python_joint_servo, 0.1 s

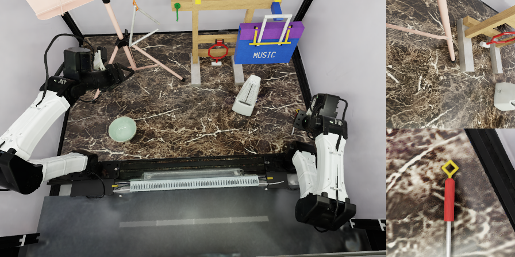R joints -15 30 28 -59 4 7, 150 -457 91, 45 -22 -87, -43 -90 0, 29. L joints -18 66 56 -30 21 -39, 307 233 228, 57 -57 -59, -5 -74 67, 59. Camera -189 -3 878, 38 -1 -92, -4 -100 -1
right.servo_j([-0.260, 0.516, 0.495, -1.025, 0.071, 0.117])
right.gripper.move(0.029)
left.servo_j([-0.316, 1.150, 0.986, -0.523, 0.364, -0.682])
left.gripper.move(0.059)

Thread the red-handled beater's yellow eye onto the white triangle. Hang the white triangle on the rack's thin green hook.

right.servo_j([-0.262, 0.519, 0.495, -1.025, 0.071, 0.117])
right.gripper.move(0.030)
left.servo_j([-0.368, 1.078, 0.947, -0.377, 0.254, -0.491])
left.gripper.move(0.053)
